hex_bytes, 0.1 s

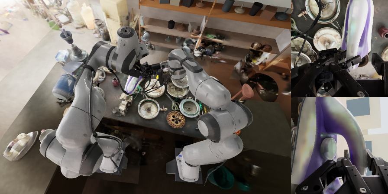R -46 730 610, -98 21 -8, -21 -97 11, 32. L -50 661 563, 5 97 24, -95 -3 31, 60. Camera 1180, 2 87 50, 100 -2 0

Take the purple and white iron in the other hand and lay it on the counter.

800800800800800800FFE801815892800800800509
